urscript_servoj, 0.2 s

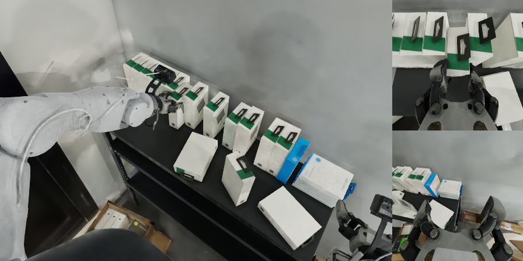R joints -52 -74 88 -121 -71 5 76, 557 -238 248, 95 14 -29, 15 -99 -1, 120. L joints -46 -63 87 -77 -64 -5 4, 665 399 133, 82 -1 -58, -1 -100 1, 38. Camera 163 -51 812, 51 36 -78, 58 -82 0
servoj([-0.8994, -1.3001, 1.5398, -2.1063, -1.2362, 0.0842, 1.3248]) # right
rq_move(0) # right
servoj([-0.7956, -1.0941, 1.5110, -1.3423, -1.1122, -0.0937, 0.0758]) # left
rq_move(175) # left

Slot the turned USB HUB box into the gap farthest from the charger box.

servoj([-0.8027, -1.0923, 1.5151, -1.3532, -1.1105, -0.0920, 0.0787]) # left
rq_move(142) # left
